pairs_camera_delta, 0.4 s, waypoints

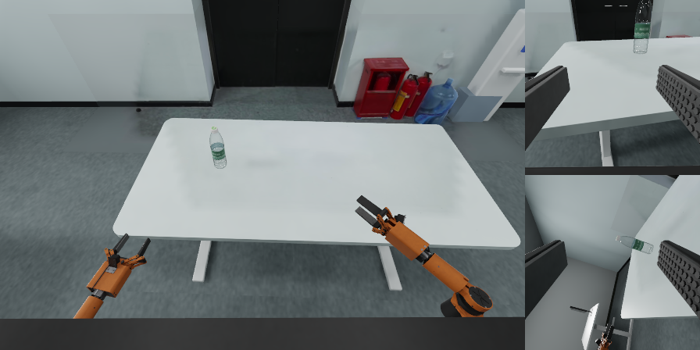R 277 83 723, -62 -59 52, 26 47 84, 73. L -429 215 862, 21 -66 73, 98 15 -14, 72. Base. Camera 889, 0 -66 -75

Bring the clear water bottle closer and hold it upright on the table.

R: position x=+0 y=+0 z=+0 rotation rx=-0.1 ry=+0.0 rz=+0.0 | L: position x=+0 y=+0 z=+0 | base forward=+17 left=-10 turn_left=+0.0
